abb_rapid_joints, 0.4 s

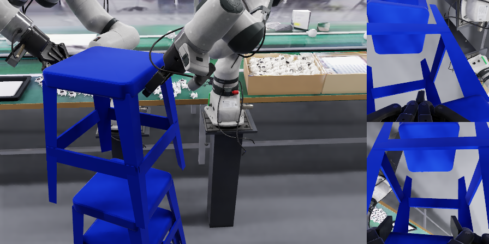R joints 45 -26 106 -95 -15 102 -87, -518 73 410, 29 56 -78, -89 46 0, 89. L joints -126 -49 -67 -120 -2 91 108, -398 326 411, 4 -66 -75, 94 -24 26, 0. Camera -1451 34 891, 84 -5 -54, -6 -100 0
T_ROB_R: MoveAbsJ [45.4,-25.7,106.0,-95.1,-15.0,102.2,-86.7], vmax, fine, tool0;
T_ROB_R: g_MoveTo 88.7;
T_ROB_L: MoveAbsJ [-126.4,-48.5,-66.5,-120.1,-2.2,91.3,108.0], vmax, fine, tool0;
T_ROB_L: g_MoveTo 0.0;

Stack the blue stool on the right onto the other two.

T_ROB_R: MoveAbsJ [36.8,-31.5,110.8,-93.3,-13.3,104.9,-89.8], vmax, fine, tool0;
T_ROB_R: g_MoveTo 89.2;
T_ROB_L: MoveAbsJ [-122.2,-50.2,-71.7,-121.8,1.1,96.9,106.6], vmax, fine, tool0;
